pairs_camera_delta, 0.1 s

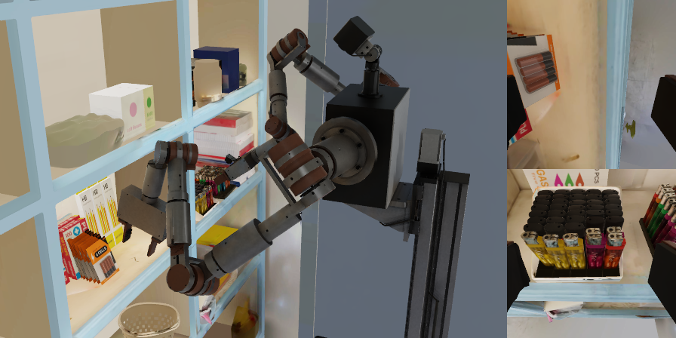R -103 26 1948, -76 45 47, 36 -32 88, 71. L -304 199 1526, -27 85 45, 87 42 -26, 72. Camera 830, 0 -94 -34

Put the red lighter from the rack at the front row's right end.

done
